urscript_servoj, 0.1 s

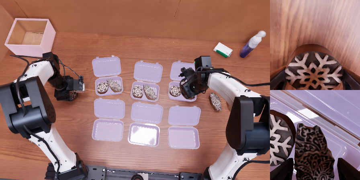R joints 5 115 75 -39 -4 -24, 403 -204 36, 18 8 -98, 50 -87 2, 52. L joints 22 120 80 -53 3 101, 346 381 26, -1 -7 -100, -98 -19 2, 62. Camera 44 42 803, 41 2 -91, 8 -100 1
servoj([0.0910, 2.0142, 1.3157, -0.6786, -0.0657, -0.4265]) # right
rq_move(109) # right
servoj([0.3835, 2.0919, 1.4031, -0.9188, 0.0555, 1.7697]) # left
rq_move(80) # left

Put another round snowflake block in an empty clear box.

servoj([0.0913, 2.0459, 1.3132, -0.6852, -0.0692, -0.4327]) # right
rq_move(93) # right
servoj([0.3835, 2.0812, 1.4033, -0.9234, 0.0560, 1.7697]) # left
rq_move(194) # left
